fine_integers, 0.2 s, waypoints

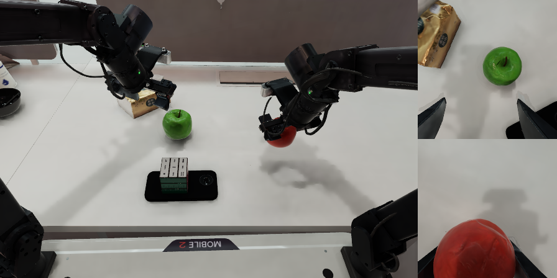R 284 -193 84, 38 16 -91, 39 -92 0, 71. L 345 120 132, 40 -21 -89, -47 -88 0, 86. Camera -199 1 512, 73 -3 -68, -3 -100 2
28382,-19261,8372,-29360,-5907,-6303,7141,34486,11997,13216,28664,-7080,6794,8639

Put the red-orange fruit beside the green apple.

31641,-13696,8234,-28914,-7261,-6040,5820,33283,18030,14338,29167,-5836,7033,8780
